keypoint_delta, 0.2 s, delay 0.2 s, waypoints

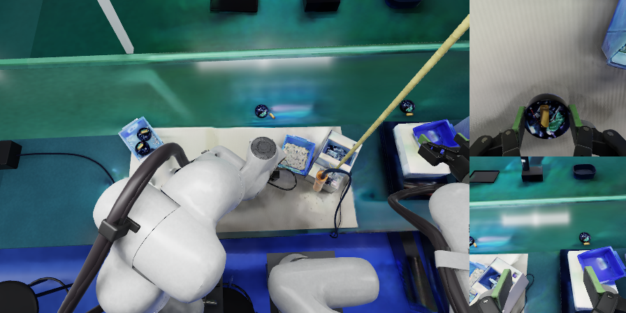R 527 734 306, -4 56 83, 100 1 4, 91. L 67 1067 274, 1 100 0, 100 -1 -6, 56. Camera 1114, -2 95 33, 100 2 0

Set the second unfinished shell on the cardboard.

R500500500495500500504500500 L502529502458501500539500495
